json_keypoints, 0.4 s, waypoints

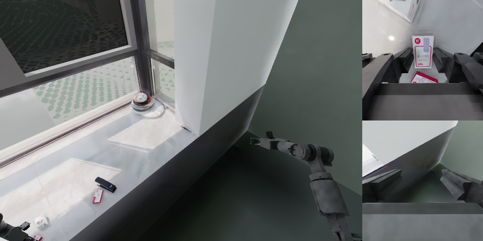R 753 -454 237, 76 0 -65, 2 -100 3, 74. L 304 668 17, -1 0 -100, -31 -95 1, 38. Base. Camera 105 -2 970, 74 -1 -68, 0 -100 1
{"right": {"points": [661.6, -454.0, 315.7, 751.6, -407.4, 236.0, 753.4, -501.5, 238.7]}, "left": {"points": [305.4, 668.3, 137.2, 294.9, 640.3, 17.4, 312.8, 695.6, 17.1]}, "base": [0.0, 0.0, 0.000]}

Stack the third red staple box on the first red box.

{"right": {"points": [661.5, -454.1, 315.6, 751.6, -407.5, 236.1, 753.3, -501.7, 238.7]}, "left": {"points": [306.5, 666.5, 146.3, 296.5, 639.0, 26.5, 314.2, 692.8, 26.0]}}
